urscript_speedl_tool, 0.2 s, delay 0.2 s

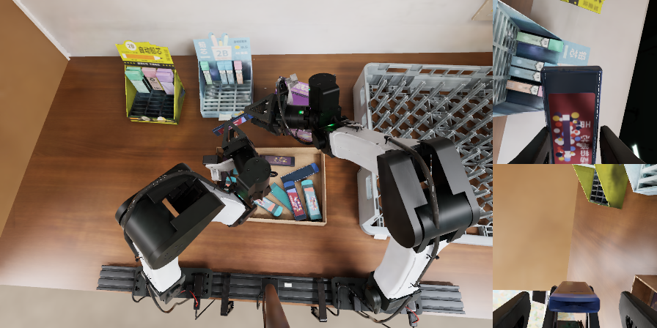R -24 585 370, -95 21 22, 23 97 10, 61. L -83 601 340, -38 2 93, -23 -97 -8, 30. Camera 750, -7 93 37, 100 7 0

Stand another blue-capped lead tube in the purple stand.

speedl(in_tool([-0.008, -0.005, -0.001, 0.06, -0.06, -0.10]), a=5) # right
rq_move(87) # right
speedl(in_tool([0.000, 0.000, 0.000, 0.00, 0.00, 0.00]), a=5) # left
rq_move(204) # left
